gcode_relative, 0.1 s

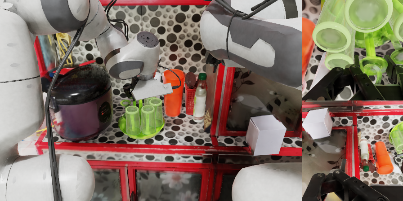R 354 -177 407, 49 0 -87, 2 100 2, 87. L 630 105 146, 44 16 -88, -36 93 -2, 43. Camera -308 -6 738, 84 6 -54, 5 -100 -2

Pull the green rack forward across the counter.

T2 G91 G1 X-2.6 Y-0.2 Z-0.1 A0.0 B-0.2 C-0.3 S3.2
